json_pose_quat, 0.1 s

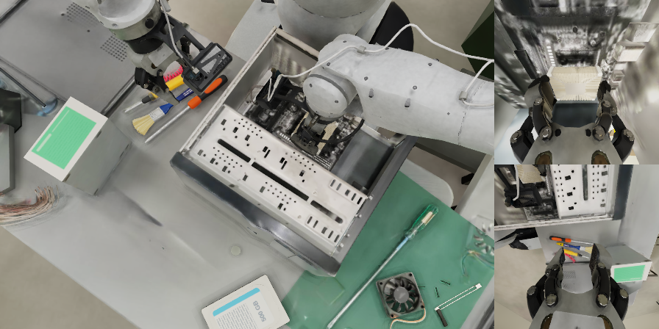R 339 -93 237, 6 34 -94, 99 -17 0, 50. L 223 133 58, 0 0 -100, -100 8 0, 81. Camera 539 153 862, -22 -13 -97, -50 86 0
{"right": {"position": [0.339, -0.093, 0.237], "rotation": [0.113, -0.751, -0.636, -0.135], "gripper": 0.050}, "left": {"position": [0.223, 0.133, 0.058], "rotation": [0.000, -0.680, 0.733, 0.002], "gripper": 0.081}}

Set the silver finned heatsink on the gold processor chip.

{"right": {"rotation": [0.112, -0.751, -0.636, -0.135]}, "left": {"position": [0.223, 0.132, 0.057], "rotation": [0.001, -0.679, 0.734, 0.001], "gripper": 0.041}}
